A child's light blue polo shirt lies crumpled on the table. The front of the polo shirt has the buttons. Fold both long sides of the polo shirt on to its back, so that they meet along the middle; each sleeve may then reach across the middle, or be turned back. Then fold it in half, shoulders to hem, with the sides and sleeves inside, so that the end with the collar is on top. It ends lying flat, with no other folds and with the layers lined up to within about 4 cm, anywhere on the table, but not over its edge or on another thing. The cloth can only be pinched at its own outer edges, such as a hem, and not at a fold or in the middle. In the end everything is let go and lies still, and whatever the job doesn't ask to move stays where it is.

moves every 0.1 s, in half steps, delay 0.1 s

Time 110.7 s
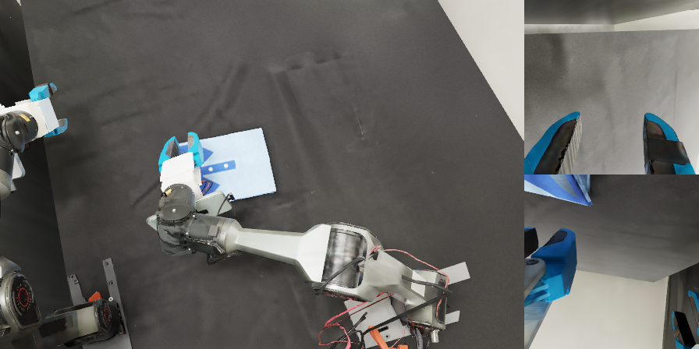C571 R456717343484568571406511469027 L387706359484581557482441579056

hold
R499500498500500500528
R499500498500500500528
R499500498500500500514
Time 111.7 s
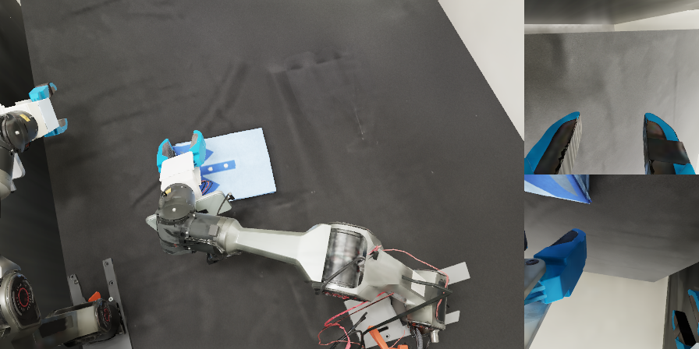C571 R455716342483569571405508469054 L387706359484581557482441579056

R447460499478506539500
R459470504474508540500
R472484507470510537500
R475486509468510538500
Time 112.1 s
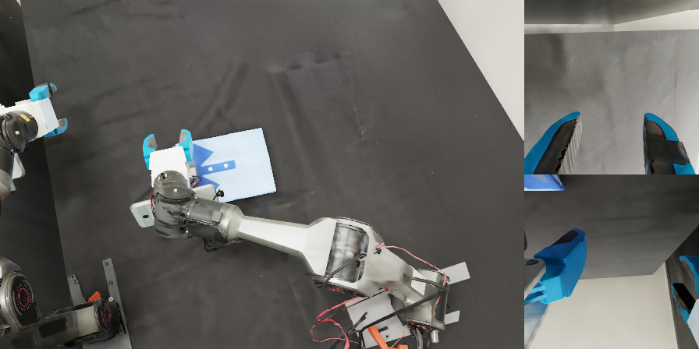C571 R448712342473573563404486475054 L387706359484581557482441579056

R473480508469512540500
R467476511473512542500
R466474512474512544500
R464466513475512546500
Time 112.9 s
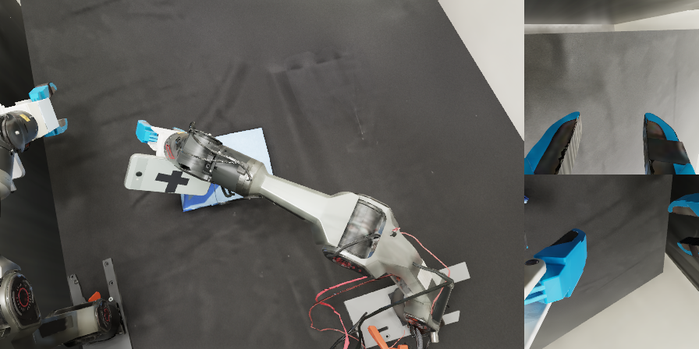C571 R442710346452576544416446500054 L387706359484581557482441579056

R468418529480516550500
R473430522488512536500
R480448513495506523500
R487462505501502513500
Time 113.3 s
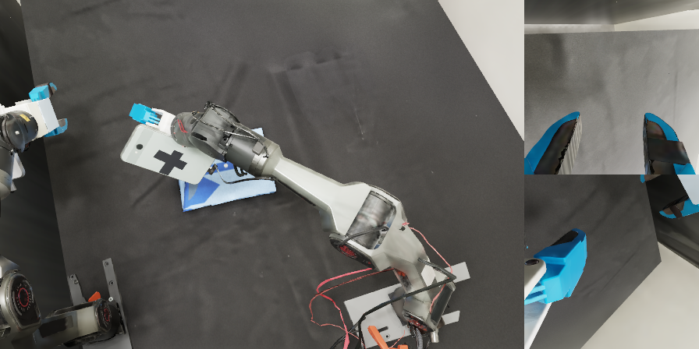C571 R439703349442570540428432513054 L387706359484581557482441579056

R489470504503500510500
R489472506503502510500
R491474505502502508500
R495480503501500506500
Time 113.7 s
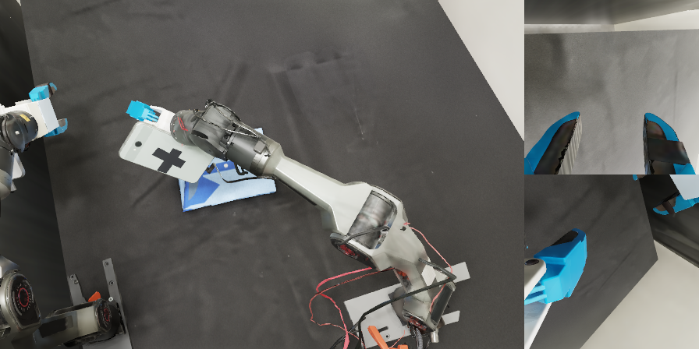C571 R438701349440569541430430514054 L387706359484581557482441579056

R496486502
R497490504
R499496503
R498496501
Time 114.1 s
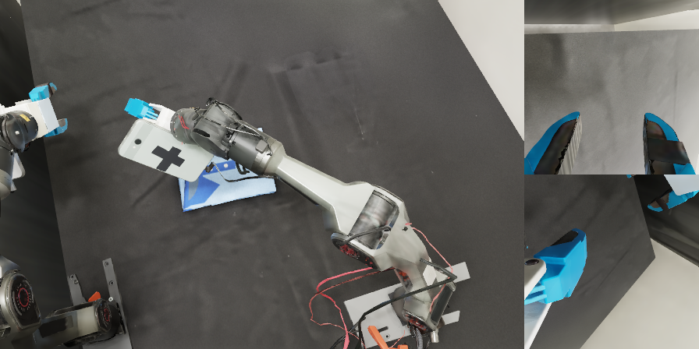C571 R438700349439568541431429514054 L387706359484581557482441579056

hold
hold
hold
hold
hold
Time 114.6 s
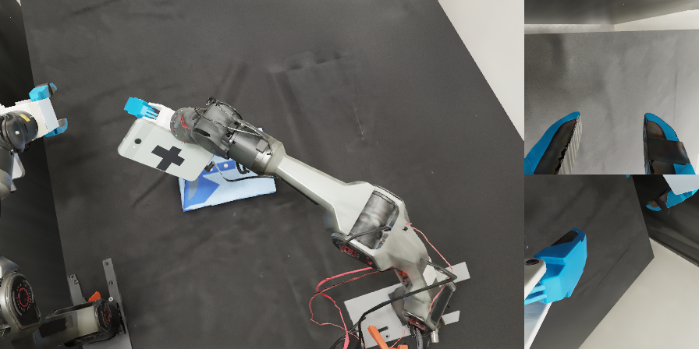C571 R438699350438567541431429514054 L387706359484581557482441579056

hold
hold
hold
hold
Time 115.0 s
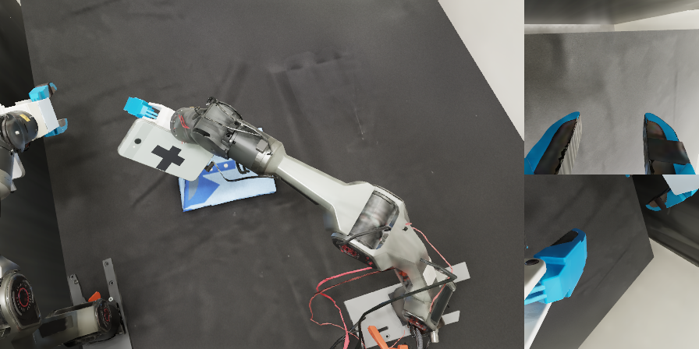C571 R438699350438567541431429514054 L387706359484581557482441579056

hold
hold
hold
hold
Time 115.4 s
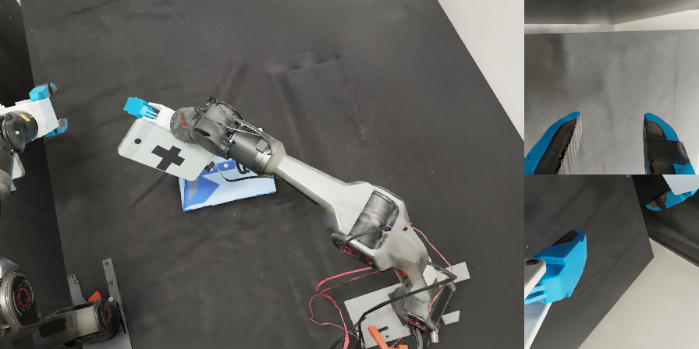C571 R438699350438567541431429514054 L387706359484581557482441579056

hold
hold
hold
hold
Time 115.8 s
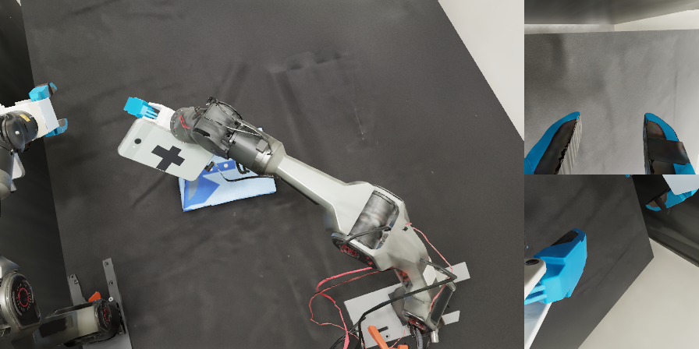C571 R438699350438567541431429514054 L387706359484581557482441579056

done
